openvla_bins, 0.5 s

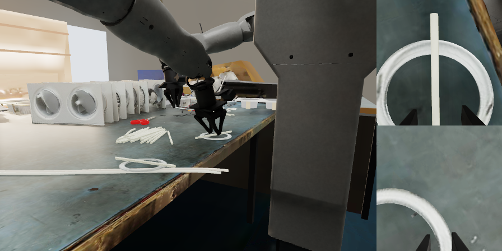R -51 -83 1036, 17 98 -11, -87 10 -48, 17. L 82 16 795, 27 89 38, 60 15 -79, 35. Camera 196, 0 -98 -20

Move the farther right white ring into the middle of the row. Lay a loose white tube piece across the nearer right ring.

129 132 93 128 137 129 28 112 97 102 127 128 128 113
